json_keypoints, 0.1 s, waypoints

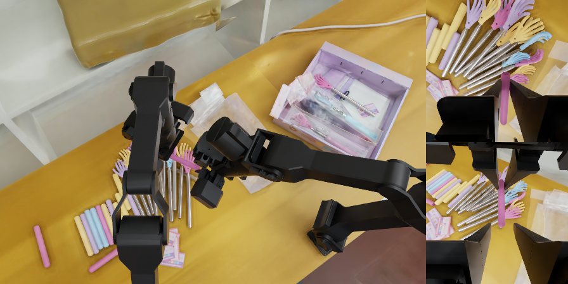R 275 -68 120, 56 33 -76, 51 -86 1, 32. L 356 -20 99, -3 2 -100, 51 -86 -4, 9. Camera -25 108 917, 38 -25 -89, -56 -83 0
{"right": {"points": [207.7, -106.8, 211.3, 261.3, -45.2, 119.5, 288.2, -90.2, 120.0]}, "left": {"points": [359.8, -22.4, 218.8, 363.3, -32.1, 98.4, 348.5, -7.1, 99.5]}}

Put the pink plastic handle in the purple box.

{"right": {"points": [215.5, -103.3, 202.0, 268.5, -40.9, 110.3, 296.2, -86.7, 110.8]}, "left": {"points": [361.2, -21.8, 219.7, 362.7, -28.3, 99.4, 352.5, -11.1, 100.0]}}
